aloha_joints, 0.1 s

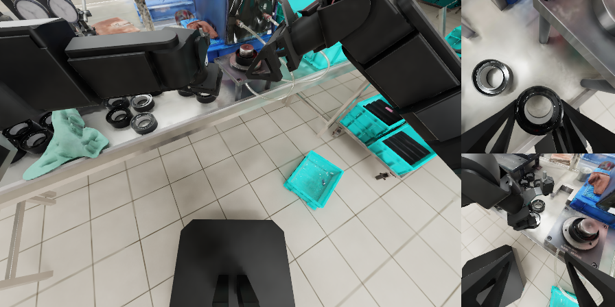R joints -63 34 53 -107 -74 3 67, 567 -38 151, 32 67 -67, 91 -42 0, 85. L joints 77 -30 -87 107 79 65 -64, 605 101 43, 42 -9 -90, -20 -98 1, 66. Torso joints 100. Base. Camera 219 27 343, 49 -1 -87, 1 -100 2
[1.337, -0.524, -1.513, 1.867, 1.376, 1.136, -1.116, 0.66, -1.095, 0.602, 0.931, -1.864, -1.296, 0.058, 1.167, 0.85, 0.100, 0.000, 0.000, 0.000]

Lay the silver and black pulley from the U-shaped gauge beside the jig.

[1.301, -0.524, -1.516, 1.867, 1.370, 1.128, -1.090, 0.55, -1.095, 0.602, 0.931, -1.864, -1.296, 0.058, 1.167, 0.86, 0.100, 0.000, 0.000, 0.000]
